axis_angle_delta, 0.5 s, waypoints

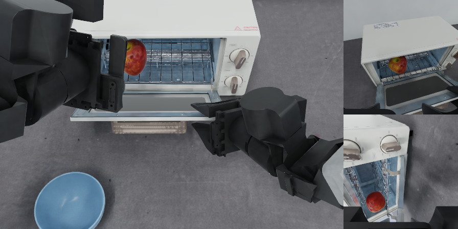R 325 -44 110, 81 32 -49, -50 -5 -86, 37. L 317 117 215, 83 -25 -50, -29 -96 0, 74. Camera -26 17 594, 59 -3 -81, -4 -100 0

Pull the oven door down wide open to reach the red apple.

right position: -3.1 -0.4 -4.3; rotation: -0.42 -0.91 0.05 8.4; gripper: 4.0
left position: 0.4 -0.2 -0.7; rotation: -0.16 0.95 0.26 0.3
